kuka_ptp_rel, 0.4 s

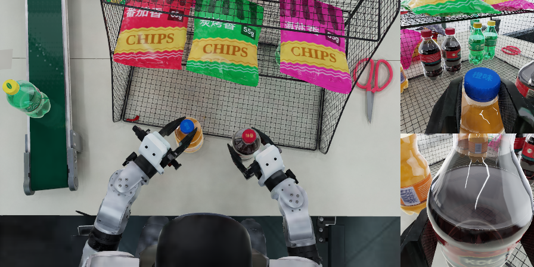R joints 9 -19 5 -26 12 18 26, 272 -80 104, 79 57 -22, 59 -81 -2, 61. L joints 0 20 -7 -37 -20 28 -24, 281 38 180, 73 -68 -7, -68 -73 1, 28. Camera 79 7 995, 22 1 -97, 3 -100 0

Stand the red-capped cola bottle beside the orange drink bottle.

R: PTP_REL {A1 11.13, A2 -2.20, A3 -3.05, A4 0.33, A5 1.26, A6 -11.28, A7 5.66}
R: GRIP(45.3)
L: PTP_REL {A1 3.37, A2 0.52, A3 -6.45, A4 -4.06, A5 2.87, A6 -0.82, A7 -0.02}
L: GRIP(15.0)
